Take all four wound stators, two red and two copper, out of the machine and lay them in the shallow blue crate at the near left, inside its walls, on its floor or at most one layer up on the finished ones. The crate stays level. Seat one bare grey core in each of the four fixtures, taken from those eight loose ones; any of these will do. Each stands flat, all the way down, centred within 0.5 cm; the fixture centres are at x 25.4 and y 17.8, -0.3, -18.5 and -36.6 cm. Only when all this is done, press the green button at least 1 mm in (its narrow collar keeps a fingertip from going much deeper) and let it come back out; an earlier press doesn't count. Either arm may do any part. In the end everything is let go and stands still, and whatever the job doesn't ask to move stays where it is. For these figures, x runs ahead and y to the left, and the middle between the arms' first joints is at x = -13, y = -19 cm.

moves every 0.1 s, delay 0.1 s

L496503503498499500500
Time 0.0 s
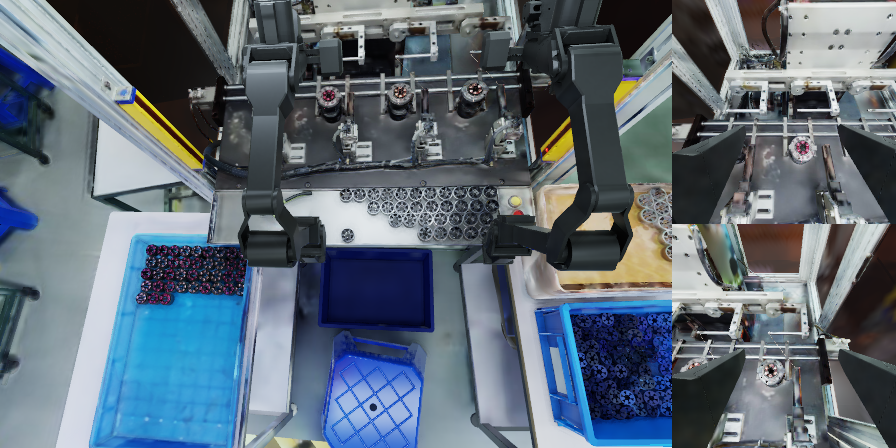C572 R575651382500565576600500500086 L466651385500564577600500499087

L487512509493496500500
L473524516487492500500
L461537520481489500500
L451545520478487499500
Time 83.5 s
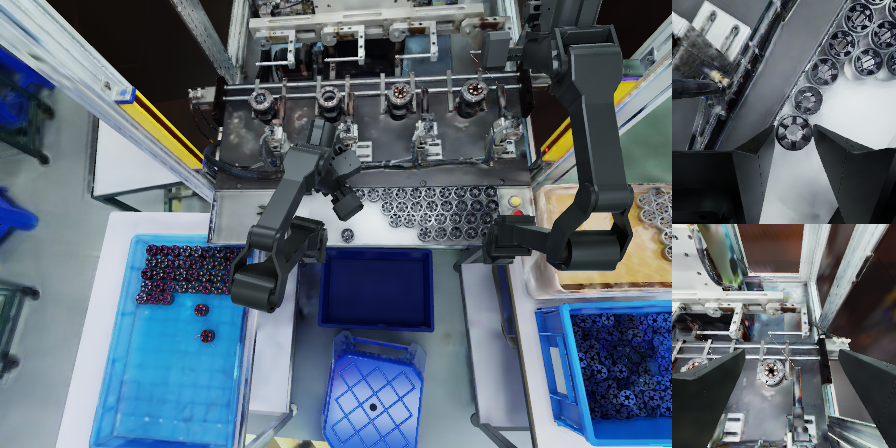C572 R575651382500565576600500500086 L484710332528595515551498414031

hold
hold
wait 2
L495491506503495501490
L482469516508482502490
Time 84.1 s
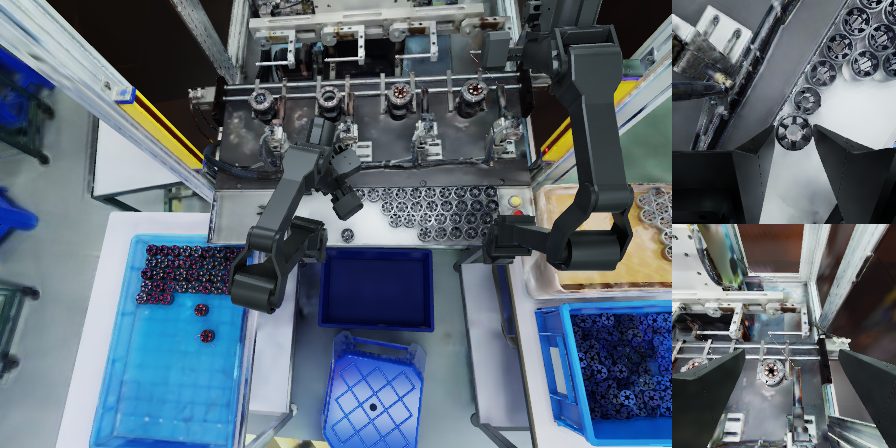C572 R575651382500565576600500500086 L483709332527595516553499415031

L465442521515467503490
L453427514519459504490
L454431501519461503490
L468452494514473501490
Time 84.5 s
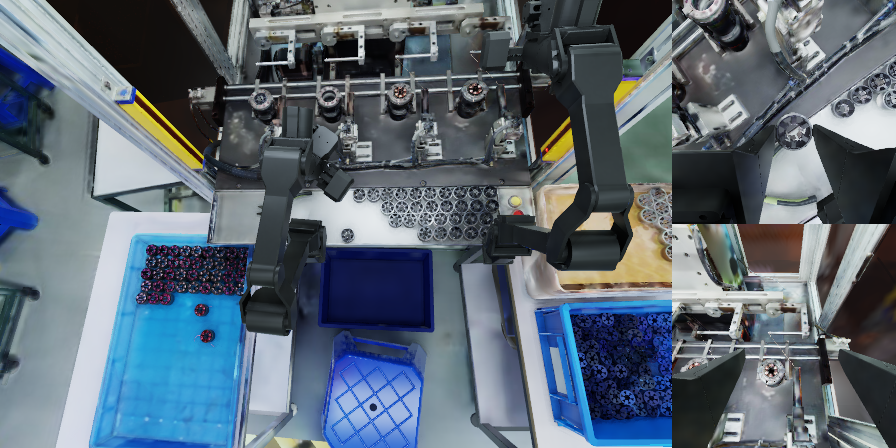C572 R575651382500565576600500500086 L468684338505588547586520453031

L486479495506488500490
L497496499
hold
hold
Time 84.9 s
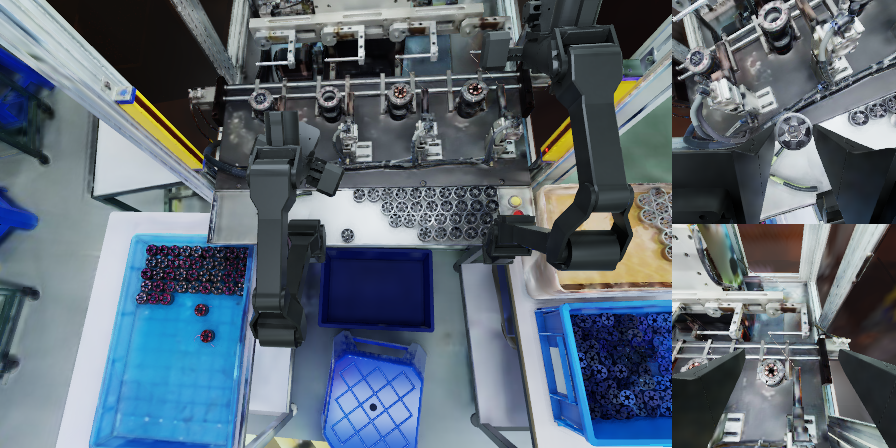C572 R575651382500565576600500500086 L464678337500585553590523464031

hold
L500499502
L501496507499499499490
L503493516498497498490
L504492525497496496490
L505492533495494495490
L506494539494493495490
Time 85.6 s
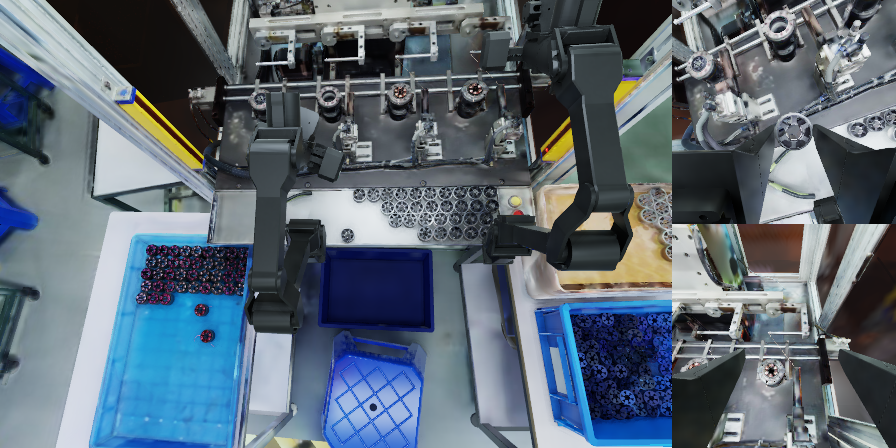C572 R575651382500565576600500500086 L465676346501588548593517467031

L509498544494492495490
L509502548494492495490
L511508550494492495490
L511513549494492496490
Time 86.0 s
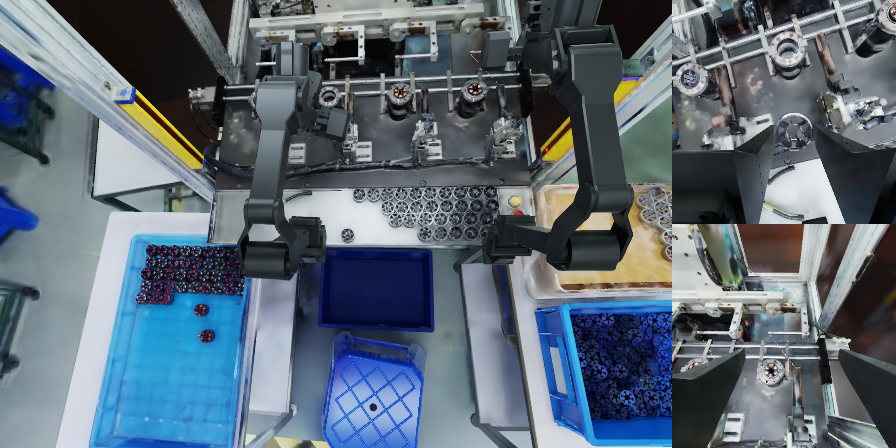C572 R575651382500565576600500500086 L469678365502592539597508476031

L512517546494493496490
L511518541494493497490
L509518534495494498490
L507515525497496498490
